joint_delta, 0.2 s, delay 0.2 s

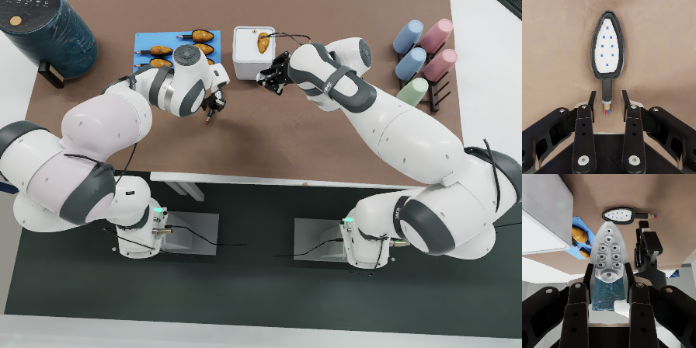R joints 10 -18 27 -142 74 145 86, 401 -16 210, 18 70 -69, -97 24 -1, 32. L joints 6 -14 -45 -150 -16 142 -7, 362 170 53, 4 -2 -100, -27 -96 0, 34. Camera -142 -28 1145, 24 1 -97, 4 -100 0

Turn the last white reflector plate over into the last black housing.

R500500499500500500500468 L505501495493506514502499
